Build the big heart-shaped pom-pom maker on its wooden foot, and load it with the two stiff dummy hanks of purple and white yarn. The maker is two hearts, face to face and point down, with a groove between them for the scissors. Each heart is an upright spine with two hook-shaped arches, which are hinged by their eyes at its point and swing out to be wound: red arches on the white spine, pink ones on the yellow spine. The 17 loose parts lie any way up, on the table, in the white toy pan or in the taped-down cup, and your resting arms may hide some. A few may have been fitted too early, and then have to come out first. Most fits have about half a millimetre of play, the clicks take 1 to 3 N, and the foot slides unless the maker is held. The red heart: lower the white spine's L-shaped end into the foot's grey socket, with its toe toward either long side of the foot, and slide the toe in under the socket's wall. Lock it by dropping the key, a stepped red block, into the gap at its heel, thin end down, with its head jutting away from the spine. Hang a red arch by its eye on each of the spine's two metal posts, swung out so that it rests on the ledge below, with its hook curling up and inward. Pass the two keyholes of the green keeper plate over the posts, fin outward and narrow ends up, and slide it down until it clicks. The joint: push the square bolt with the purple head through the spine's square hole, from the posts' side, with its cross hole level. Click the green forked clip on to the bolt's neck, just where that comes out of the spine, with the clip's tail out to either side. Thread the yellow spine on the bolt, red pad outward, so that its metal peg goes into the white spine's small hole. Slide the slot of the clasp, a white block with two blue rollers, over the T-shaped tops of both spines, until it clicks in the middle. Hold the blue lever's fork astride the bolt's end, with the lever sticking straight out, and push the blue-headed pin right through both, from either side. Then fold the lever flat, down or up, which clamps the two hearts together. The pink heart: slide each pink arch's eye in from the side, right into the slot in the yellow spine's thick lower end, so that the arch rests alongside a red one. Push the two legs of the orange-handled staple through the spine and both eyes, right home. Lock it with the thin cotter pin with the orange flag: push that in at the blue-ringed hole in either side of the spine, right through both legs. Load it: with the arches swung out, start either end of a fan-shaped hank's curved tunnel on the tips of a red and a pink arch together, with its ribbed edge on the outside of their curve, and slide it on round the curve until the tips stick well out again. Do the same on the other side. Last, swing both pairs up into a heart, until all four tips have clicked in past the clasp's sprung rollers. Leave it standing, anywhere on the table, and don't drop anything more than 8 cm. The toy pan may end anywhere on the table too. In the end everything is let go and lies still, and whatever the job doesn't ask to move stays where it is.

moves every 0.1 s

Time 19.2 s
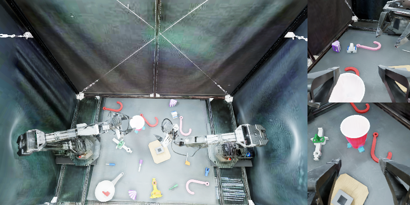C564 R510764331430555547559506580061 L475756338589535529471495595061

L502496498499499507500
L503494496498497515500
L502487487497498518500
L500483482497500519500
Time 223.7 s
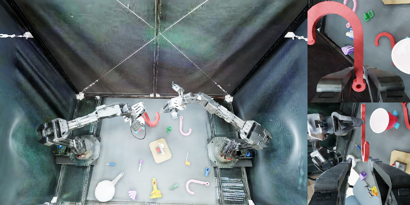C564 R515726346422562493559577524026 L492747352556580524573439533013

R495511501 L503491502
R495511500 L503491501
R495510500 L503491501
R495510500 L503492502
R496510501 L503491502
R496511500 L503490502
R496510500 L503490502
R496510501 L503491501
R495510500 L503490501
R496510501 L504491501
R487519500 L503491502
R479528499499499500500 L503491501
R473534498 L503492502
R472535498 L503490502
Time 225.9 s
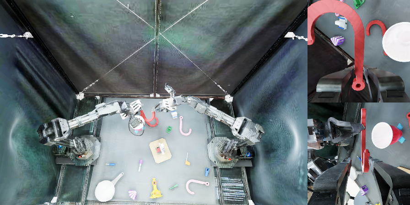C564 R503737352418557499555580524027 L485752358547584527576446537013

R472540473495494495500 L527473478500505488490
R470540471496493495500 L528472477500505488490
R469541470496493495500 L528471476500506487490
R467541470496493495500 L529471475500506487490
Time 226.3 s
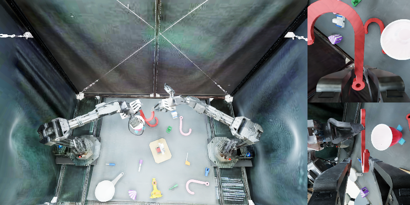C564 R502738353418557500555580523027 L484753359545585527577448537013

R466541469496493496500 L531470475500506486490
R465541467496492496500 L532468474500506486490
R466543467495492495500 L532468474500506486490
R466543466495492495500 L532467473500506486490
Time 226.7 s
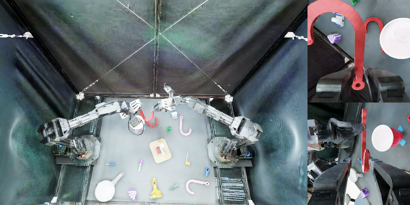C564 R501738354417556500554581523027 L483753360544585528577448538013

R467542467495493494500 L532467473500506486490
R467542467496492494500 L533467473500506485490
R468542467496492495500 L534466473500506485490
R468541467496492495500 L534466473500506485490
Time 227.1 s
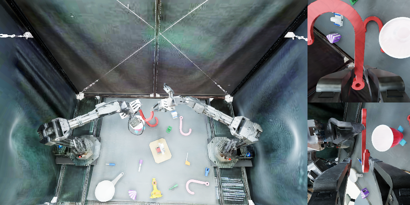C564 R501739354417556500554581523027 L483753360544585528577448537014

R468541467496492495500 L534466473500506485490
R468542467496493494500 L534466473500506485490
R468540467496493495500 L534466472500506485490
R469542467495492494500 L534467472499506485490
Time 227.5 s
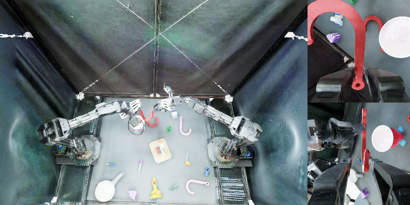C564 R501739354417556500554581523027 L483753360544586528577448537014

R469541467495492495500 L534467472499506485490
R469541467495492495500 L534466471499507485490
R469541467496492494500 L534466472499506485490
R469542467496493494500 L534466472500506485490
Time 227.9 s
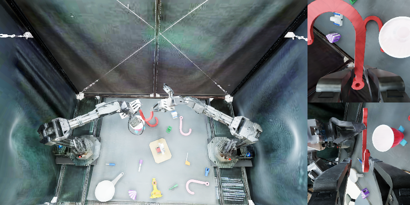C564 R501739353417556500554581523027 L483754360543586528577449537014

R470541468496493494500 L534466472499506485490
R470541468495492495500 L535464472500507484490
R470541468495492495500 L535465472500507484490
R470541468496492494500 L534465471499506484490
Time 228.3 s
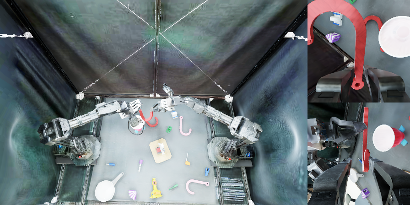C564 R500739353417555499554581523027 L483754360543586528577449537014

R470540468496493494500 L534464472500506484490
R471542469496493494500 L534466471499506484490
R471542469496493494500 L535465472499506484490
R471541469496493494500 L535465472499506484490
R471541468496492494500 L535464471500506484490
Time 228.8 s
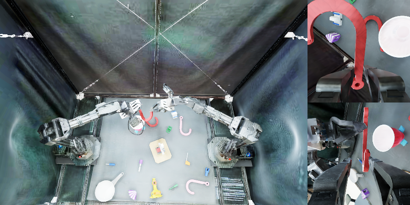C564 R500739353417556500554581523027 L483754360543586528577449537014

R471541469495492494500 L535465472499506484490
R471541469495492494500 L535464471499506484490
R472542469496493495500 L535464472499506484490
R472542469496493495500 L535465471499506484490
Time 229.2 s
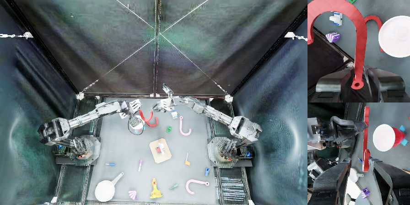C564 R500738353417556499554581523027 L483754360543586528577449537014

R472542470496493494500 L535464471500506484490
R473542469496493494500 L536464471500507484490
R472542469496493494500 L536465470499507484490
R472542469496493494500 L535464470499507484490
R500500500500500500500 L535464470499507484490
R500500500 L536464471499506484490
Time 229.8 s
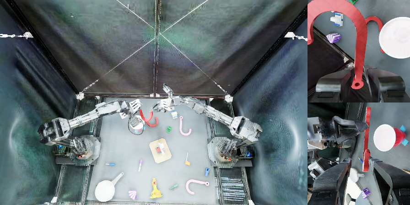C564 R500736353416554500553582524027 L484753360545585527576447538014

R501502498 L535464471500507485490
R497511498 L528470475501506488490
R496517499498499497500 L525471477501506488490
R494519500498499497500 L523472479501505489490
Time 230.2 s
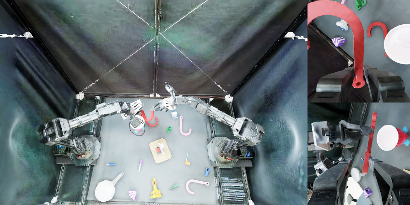C564 R502733352415553500551582524027 L486752358548584527575445537013

R494520499498499496500 L522473480501505490490
R494520500499499496500 L522473479501505490490
R493521499498499497500 L522473479501505490490
R496520500498499497511 L522473479501505490490
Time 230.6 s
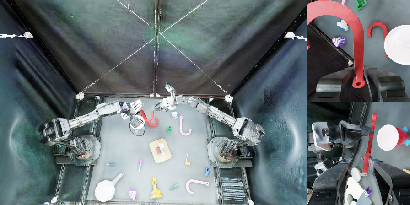C564 R502733352415552500551583524029 L486752358548583527575445537013

R499520500498499496511 L521473480501505490490
R500519500499499496507 L521473480501506490490
R502521502499499496500 L520473481501505490490
R504521503499500496500 L519474484501504491490
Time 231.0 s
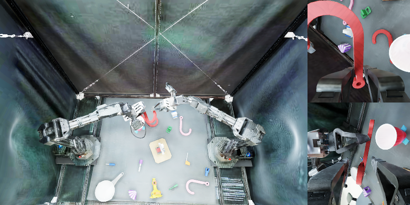C564 R503734352416554499552582524037 L491748353554581524573441533013

R503514501499500497500 L508482494501501494490
R501509501 L502488501500499496490
R500507502 L501489502500499497490
R500507502 L500489502
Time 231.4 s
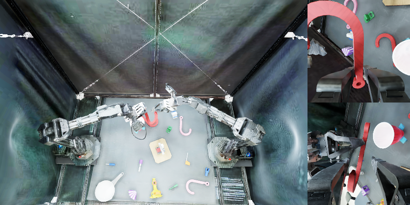C564 R503736352417555499553581524037 L493747352556579524573439532013

R500506502 L500491502
R499505502 L500490502
R500505502 L500490502
R500506502 L500491502
R500506502 L499491502
R500505502 L500491502
R500505502 L500491502
R499505502 L500490502
R499505503 L500490502
R499505502 L499491502
R500505502 L500491503
R498508495500505495500 L500490502
R496512488500509492500 L500490502
R495508486501505494500 L499491502
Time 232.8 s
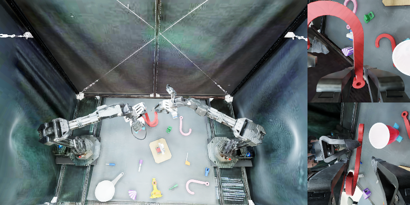C564 R504738351420560505559579518037 L493747351556580523573439532013

R494508483503503494500 L500491502
R496508485502505493500 L499491503
R496508486502506493500 L500491503
R495504490503503496500 L500491503
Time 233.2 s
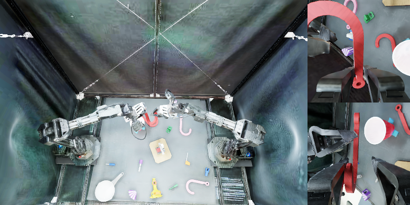C564 R503741345425566510567573513037 L493747351556580523573439532013

R496503493503502496500 L500491503
R496501494502503497500 L500490503501499497490
R495501492502503497500 L500491503
R494501491502503497500 L500491502
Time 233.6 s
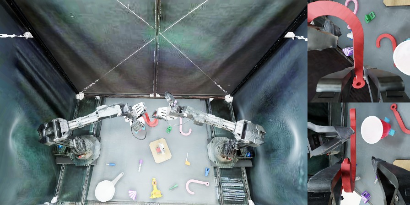C564 R503742343429569514570570511037 L493746352557579524572439532013

R494501491502503496500 L499493503
R494502492502502497500 L499493502
R495502496 L499493503
R495503498 L499494503
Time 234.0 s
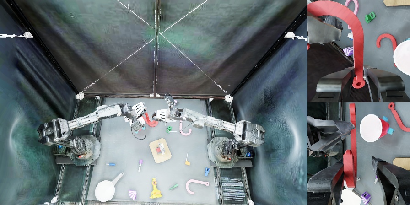C564 R502742341431570517572568509037 L493746352557579524572438532013

R496502500 L499494503
R495503499 L499494502
R495503499 L499494502
R496503499 L499494503
R496503499 L499494503
R495503499 L499494503
R495502499 L499494503
R496502499 L499494503
R496502499 L499494503
R496502499 L499495503
R496503498 L499495503
R496503499 L499494502
R497503499 L499495503
R496503499 L499496503
R496503499 L499496503
R497502499 L499495503
R497502499 L500495503
R496503499 L500495502
R497503499 L499496503
R497502500 L500495502
R497503499 L500495502
R497502499 L500495502
R496503499 L499495503
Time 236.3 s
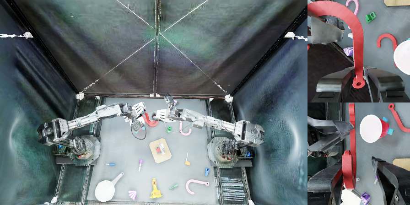C564 R502742341431571517573568510037 L493746352557579524572438532013

R497502499 L500496502
R498501499 L500495502
L499497502
L499496502
L499496503
L500496502
L499496503
L499497502
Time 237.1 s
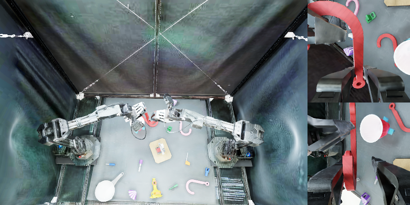C564 R501742341431571517573568510037 L493746352557579524572438532013

L500496503
L499496502
L499496502
L499496502
L500495503
R496504502 L500495502
R491508503500499499500 L499497503
R487510504 L500497502
R487511504499499498500 L500497502
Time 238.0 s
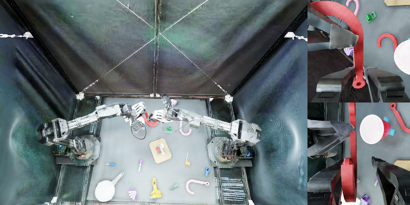C564 R498745342432571517573567510037 L493745352557578524572438532013

R491506503 L500497502
R493505502 L500497502
R494505502 L500497502
R494506502 L500497502
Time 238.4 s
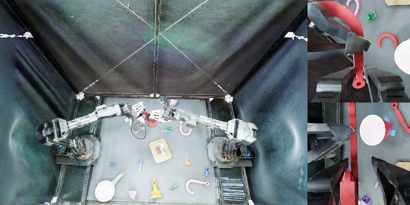C564 R495747343433572516574567510037 L493745352557578524571438532013

R494506502 L500497501
R494508502 L501498500
R493509501 L502497498
R494510500 L503497498
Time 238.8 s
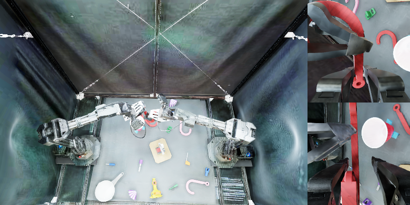C564 R493748344432571517573568510037 L491746354556579525572439533013

R495510498 L504497496
R497510497 L505495494
R498509496 L505497494
R499508496 L506495493
R499509496 L506496493
R499509496 L506495493
R498508496 L506495493
R499509496 L506495493
R499509496 L506495493
R499509496 L506496493
R499509496 L506495493
R499509496 L506495493
R499509496 L506495493
R499509496 L506495493
R499509496 L506495493
R499510496 L506495493
R499510495 L506497492
R499509496 L505496494
R499509496 L505497493
R499510495 L505495493
R499509496 L505497493
R499509495 L505497493
R499510496 L505495494
R499510496 L506496493
R499510495 L506496493
R499510496 L505495493
R499510496 L505497493
R499510496 L506496493
R499509496 L506496493
R499510495 L505497493
R500510495 L505496493
R499509495 L505496493
R499510495 L505496493
R499510496 L505497493
R499510496 L505497493
R500510495 L506496493
R500507494 L505496493
R501504493 L505496493
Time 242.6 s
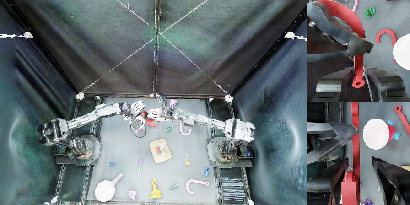C564 R493748345431571517573568510037 L491746354555579526572439533013

R501504493 L505495493
R501505494 L505497494
R500505494 L504498493
R500506493 L504497494
R500506493 L504497494
R499506493 L504497494
R500506494 L504497494
R500506494 L504497494
R500506494 L504497494
R499505494 L504497494
R500506494 L504497493
R500506493 L504497494
R500506494 L504496494
R500503493 L504496494
R500502491 L504497493
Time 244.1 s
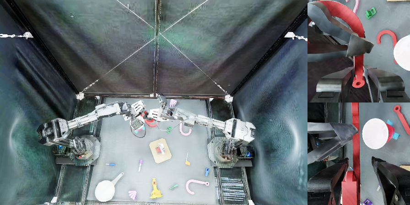C564 R493747344432571517573567510037 L491745354556579525571438533013

R500502493 L504497493
R500502493 L504497494
R499502493 L503497495
R499502493 L503497495
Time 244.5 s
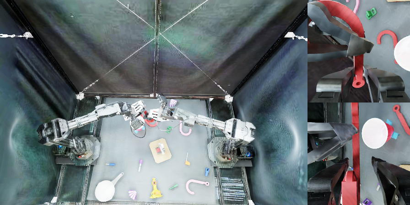C564 R493747344432572517574567510037 L492745354556579525571438533013

R499502493 L504497494
R499503493 L503498494
R499503493 L503498494
R499502493 L503498494
R499502493 L503498494
R499502493 L503497495
R499502493 L503497494
R499503493 L503497495
R499503493 L503497495
R499502493 L503498495
R499502494 L503497495
R499503494 L503498495
R499503493 L503497495
R499502494 L503497495
R499502494 L503498495
R499503494 L503498495
R499503494 L503497495
R499503494 L503498495
R499503494 L503497495
R499504494 L502498496
R499503494 L503497495
R499502494 L503498495
R499503494 L502498496
R499503494 L503497495
R499503494500499500463 L503497495
R499503494500499500463 L502498496
R500504494500498499477 L503498495
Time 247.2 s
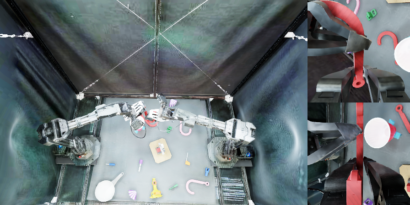C564 R493746344431570517572568510009 L492745353557578525571438533013

R501507495499499498492 L502498497
R502507496499499498492 L502498497
R501507495499499498492 L501498497
R501507496 L501499497
R501507496 L502498497
R501506496 L501498498
R501506496 L501498498
R501507497 L502498498
R501507497 L501498497
R501506496 L501499498
R501507496 L502498497
R501508496 L501499498
R501507496 L502498497
R501506496 L501498498
R501507497 L501499498
R501507496 L501498498
R501507497 L501499498
R501507497 L501498498500500500514
R501506497 L501498498500500500512
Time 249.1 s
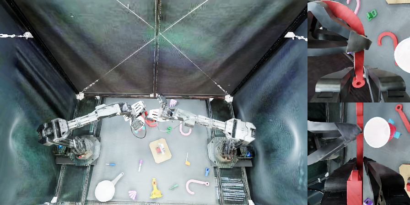C564 R493746343432571517573568510009 L492745353557578525571438533019

R501507497 L501498498500501500509
R502506497
R502505498
R502505498
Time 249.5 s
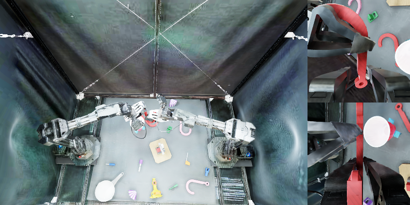C564 R493746343432571516573568510009 L493744352558578524570437534025

R502505498
R502504498
R502505499
R502505499 L499501501
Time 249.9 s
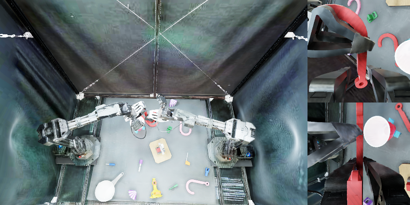C564 R493747343432571516573568510009 L493744352558578524571438533025

R502505498
R502505498
R502505499 L499501502
R502505498
R502505498
R502504498
R502505498 L499501502
R502504498
R502504498
R502505498
R501504498
R501504498
R501503499
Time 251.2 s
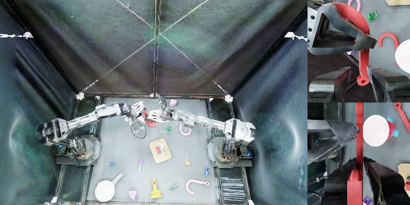C564 R493748342432572516574567510009 L493744352558578524571437533025

L499502500
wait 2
R511493492500498499492
R522486484500497499492
R523481481500496500492 L500502499
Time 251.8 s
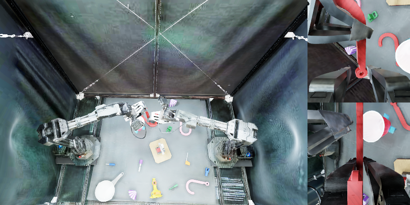C564 R497747339434574514575565511009 L493744352558578524571437533025

R520481474499494501492
R519485469498493501492 L500503500
R519487462498491502492
R513490475499494502492
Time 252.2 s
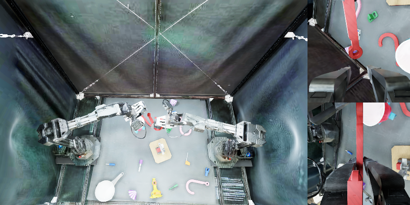C564 R503743328432573507573566516009 L493744352558578524571437533025

R509491474498493503492 L500502499
R509491469497492504492
R510490461497490505492
R506492472498493504492
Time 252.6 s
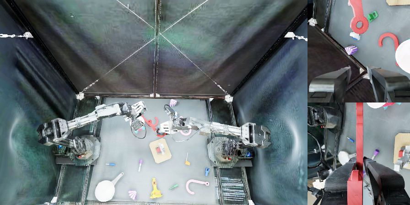C564 R506741317430571497569569521009 L493744352558578524571437533025

R505493472498493505492
R505492468497492506492
R506491460496490507492
R504492471497493505492
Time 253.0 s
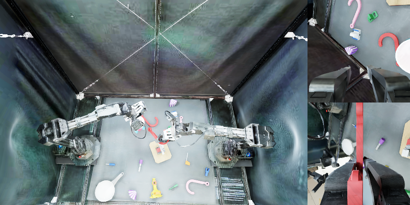C564 R508739306426567488563574526009 L493744352558578524571437532025

R504493473497494506492
R504493468496492507492
R505492460495491508492
R503493471496494506492
